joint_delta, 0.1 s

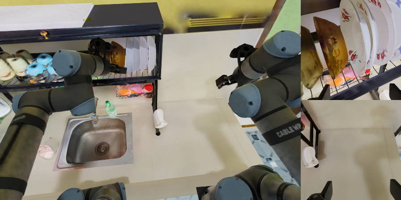R joints -72 -54 -112 -78 82 15, 376 -366 774, 45 -1 -89, 1 -100 1, 88. L joints -83 -66 -116 -40 69 20, 495 132 820, 74 -28 -61, -38 -92 -4, 88. Camera -124 -4 1261, 67 -2 -74, -6 -100 -3

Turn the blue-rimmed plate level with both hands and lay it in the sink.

L371460480654498427500
